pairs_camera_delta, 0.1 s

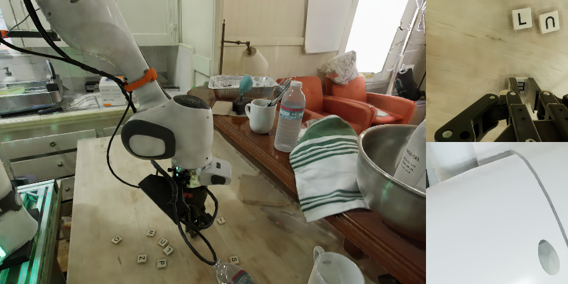R -54 227 600, -3 89 46, -68 -36 64, 17. Camera 493, 3 -89 -46

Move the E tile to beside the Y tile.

position x=-8 y=-18 z=-5 rotation rx=+0.0 ry=+0.9 rz=+0.5 grip=-17
